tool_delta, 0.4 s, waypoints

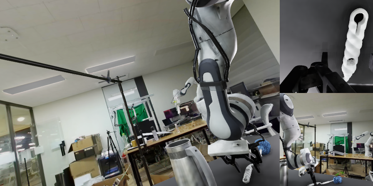R 353 302 625, 25 95 20, -66 1 75, 59. Camera 323, 7 -21 98, 95 32 0

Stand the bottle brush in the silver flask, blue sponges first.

R500504504499502501496
